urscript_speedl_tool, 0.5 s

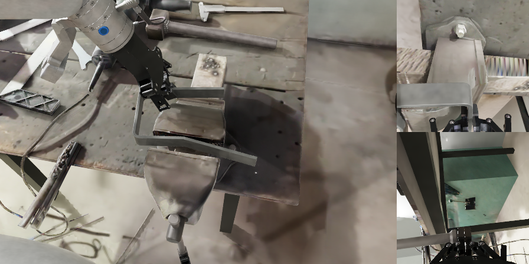R -42 723 153, -28 10 95, 2 100 -9, 0. L -55 456 358, 45 89 0, -1 1 100, 5. Camera 626, -1 85 52, 100 2 0

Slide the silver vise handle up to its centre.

speedl(in_tool([0.000, -0.105, -0.008, 0.00, 0.00, 0.00]), a=5) # right
rq_move(255) # right
speedl(in_tool([0.000, 0.000, 0.000, 0.00, 0.00, 0.00]), a=5) # left
rq_move(255) # left
